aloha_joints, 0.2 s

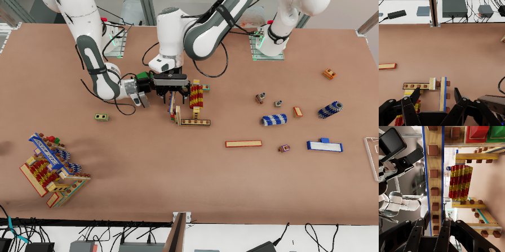R joints 43 31 -17 -133 108 87 -72, 350 -61 177, -20 98 0, 1 1 -100, 31. L joints -48 29 -8 -95 40 134 -81, 484 -46 214, 50 0 -87, -2 -100 -1, 80. Camera 839 24 935, -32 0 -95, -1 100 0
[-0.842, 0.511, -0.140, -1.664, 0.694, 2.346, -1.414, 0.91, 0.754, 0.535, -0.294, -2.319, 1.890, 1.523, -1.263, 0.36]

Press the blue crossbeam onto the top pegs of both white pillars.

[-0.842, 0.511, -0.140, -1.664, 0.694, 2.346, -1.414, 0.91, 0.758, 0.535, -0.295, -2.312, 1.885, 1.531, -1.256, 0.00]
